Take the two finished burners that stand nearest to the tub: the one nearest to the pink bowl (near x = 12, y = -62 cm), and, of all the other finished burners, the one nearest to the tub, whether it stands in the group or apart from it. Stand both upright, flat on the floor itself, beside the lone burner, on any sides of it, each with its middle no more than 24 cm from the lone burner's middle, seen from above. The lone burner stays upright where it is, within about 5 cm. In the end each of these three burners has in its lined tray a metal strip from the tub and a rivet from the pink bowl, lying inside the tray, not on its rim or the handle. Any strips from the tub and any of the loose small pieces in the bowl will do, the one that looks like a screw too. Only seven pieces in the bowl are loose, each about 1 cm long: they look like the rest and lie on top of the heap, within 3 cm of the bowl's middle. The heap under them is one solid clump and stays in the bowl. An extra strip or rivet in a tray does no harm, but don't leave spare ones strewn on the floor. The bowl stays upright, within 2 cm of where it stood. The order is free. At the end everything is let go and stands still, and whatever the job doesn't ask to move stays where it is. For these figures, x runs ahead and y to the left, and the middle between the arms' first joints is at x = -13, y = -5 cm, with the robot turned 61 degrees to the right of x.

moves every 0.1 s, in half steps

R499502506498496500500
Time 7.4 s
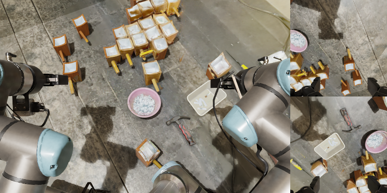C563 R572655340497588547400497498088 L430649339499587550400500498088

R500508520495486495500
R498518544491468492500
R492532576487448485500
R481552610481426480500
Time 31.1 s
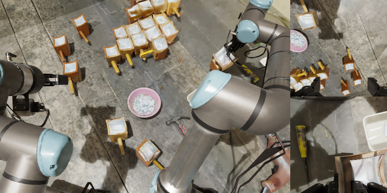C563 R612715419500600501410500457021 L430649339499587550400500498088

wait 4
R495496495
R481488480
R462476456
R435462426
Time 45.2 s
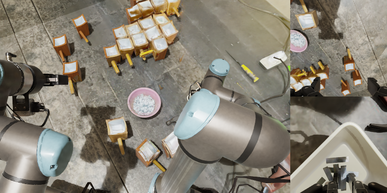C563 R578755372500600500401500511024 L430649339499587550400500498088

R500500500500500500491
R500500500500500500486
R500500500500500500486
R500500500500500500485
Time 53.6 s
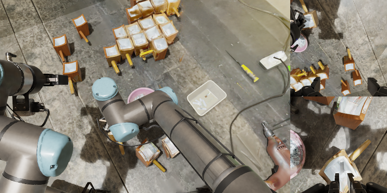C563 R475721328500600500455500411020 L430649339499587550400500498088

R500494502500500500506
R500496502
hold
hold
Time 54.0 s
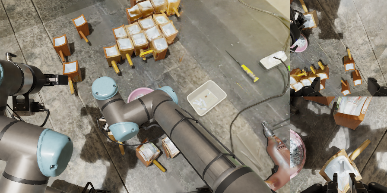C563 R475721328500600500455500411024 L430649339499587550400500498088

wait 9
R507502505
R525506527
R554514559500496500500
R592522595500494500500
R635532627500490500500
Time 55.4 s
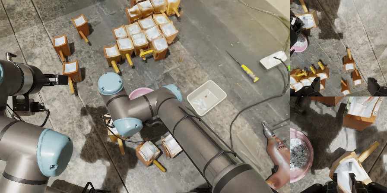C563 R480722334500600500456500410024 L430649339499587550400500498088

R677540650500488500500
R720546662500486500500
R682538624500488500500
R709540621500488500500
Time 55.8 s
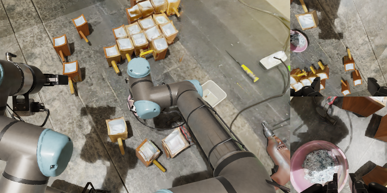C563 R502727352500600500461500408024 L430649339499587550400500498088

R733544612500486500500
R691536585500490500500
R721540581500488500500
R740542568500488500500
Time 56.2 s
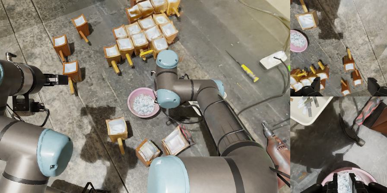C563 R528732364500600500465500406024 L430649339499587550400500498088

R692534549500490500500
R711536538500488500500
R711536526500488500500
R711536516500488500500
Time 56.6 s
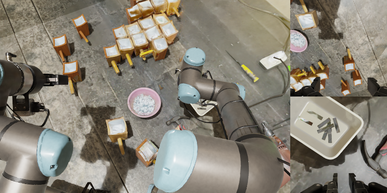C563 R553736369500600500470500405024 L430649339499587550400500498088

R692534506500490500500
R651526500500492500500
R600518497
R558510497
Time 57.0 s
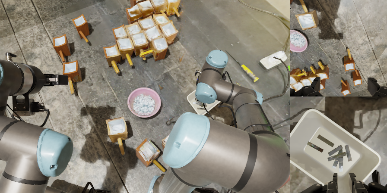C563 R572739370500600500473500404024 L430649339499587550400500498088

R529506497
R515502499
R506502499
hold
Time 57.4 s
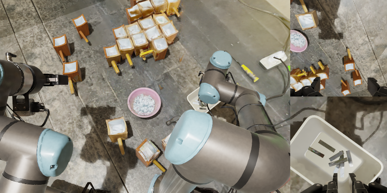C563 R575740370500600500474500404024 L430649339499587550400500498088

hold
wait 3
R496528501500502500500
R494580501500506500500
R492604499500508500500
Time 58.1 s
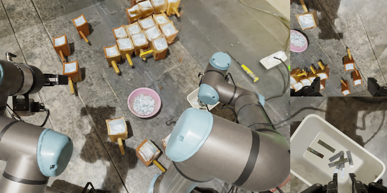C563 R575743370500600500473500404024 L430649339499587550400500498088

R492592499500508500500
R494566497
R496538497
R498520500
